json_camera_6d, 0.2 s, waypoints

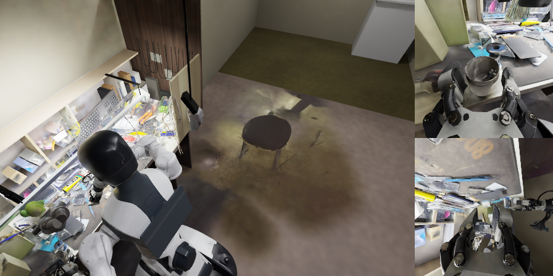R -648 361 1276, -49 78 38, 54 62 -57, 29. L -742 605 1148, -77 -40 50, 64 -57 52, 73. Camera 1293, 0 -67 -74
{"right": {"position": [-0.648, 0.361, 1.276], "rotation": [0.683, 0.074, 0.727, 0.539, 0.620, -0.570], "gripper": 0.029}, "left": {"position": [-0.742, 0.605, 1.148], "rotation": [-0.076, -0.715, -0.695, 0.637, -0.571, 0.518], "gripper": 0.073}}

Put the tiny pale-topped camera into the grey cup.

{"right": {"position": [-0.648, 0.361, 1.276], "rotation": [0.682, 0.073, 0.728, 0.540, 0.621, -0.569], "gripper": 0.030}, "left": {"position": [-0.735, 0.607, 1.142], "rotation": [-0.077, -0.715, -0.694, 0.637, -0.571, 0.518], "gripper": 0.073}}
